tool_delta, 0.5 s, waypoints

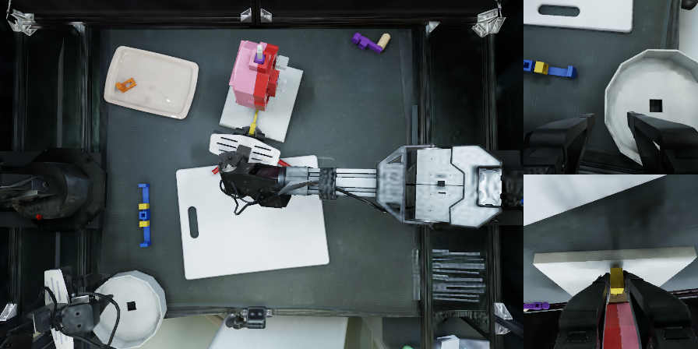R -17 667 128, 12 84 53, -97 -2 26, 11. L -340 618 -231, 40 92 6, 17 -1 -98, 36. Camera 701, 1 100 3, 100 -1 0

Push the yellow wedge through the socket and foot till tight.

R487499509501500501489 L500500500500500500501
